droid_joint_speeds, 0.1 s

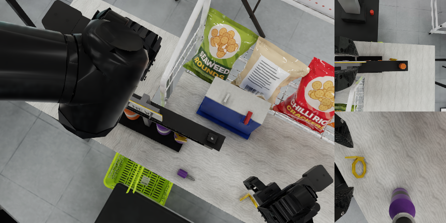R joints -58 -65 83 -130 -152 -8 -78, 312 -202 76, 1 -1 -100, -51 -86 0, 80. L joints 18 156 38 -124 -106 -55 52, 364 231 347, 0 25 -97, 100 1 0, 24. Camera 208 27 975, 23 12 -96, 46 -89 0

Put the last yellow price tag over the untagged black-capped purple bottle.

[0.10, 0.10, 0.10, 0.19, 0.15, 0.02, 0.16, 0.14, 0.00, 0.00, 0.00, 0.00, 0.00, 0.00, 0.00, 0.73]
